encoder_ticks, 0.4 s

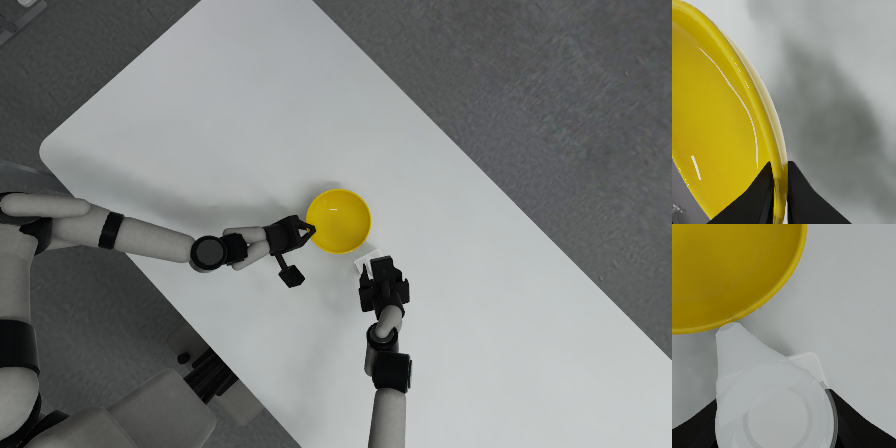R joints -39 45 -53 -98 38 29 -22, 506 -65 100, 35 60 -72, 86 -51 -1, 43. L joints -38 55 -72 -116 -33 30 -17, 455 95 82, 64 -30 -71, -65 29 -71, 6. Camera 463 14 960, 5 6 -100, 74 -68 0
1601,2558,1440,930,2482,2380,1795,43,1619,2675,1225,723,1677,2393,1853,6

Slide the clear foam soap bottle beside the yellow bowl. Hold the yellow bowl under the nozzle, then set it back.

1594,2555,1440,931,2482,2374,1792,0,1618,2673,1224,723,1675,2395,1853,0
